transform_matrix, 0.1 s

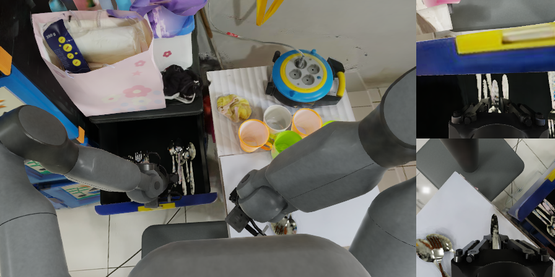R 245 -121 63, 9 2 -100, 68 73 7, 13. L 396 84 -155, 27 -23 -94, 8 97 -22, 23. Camera 102 -17 976, 36 -2 -93, -6 -100 0
right matrix: -0.726 0.682 0.090 0.245 0.685 0.728 0.016 -0.121 -0.054 0.073 -0.996 0.063; gripper: 0.013
left matrix: -0.961 0.077 0.267 0.396 0.014 0.974 -0.228 0.084 -0.277 -0.215 -0.936 -0.155; gripper: 0.023

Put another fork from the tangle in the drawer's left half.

right matrix: -0.754 0.649 0.106 0.248 0.654 0.757 0.018 -0.114 -0.068 0.083 -0.994 0.063; gripper: 0.000
left matrix: -0.961 0.076 0.266 0.396 0.014 0.974 -0.228 0.083 -0.277 -0.215 -0.937 -0.155; gripper: 0.024
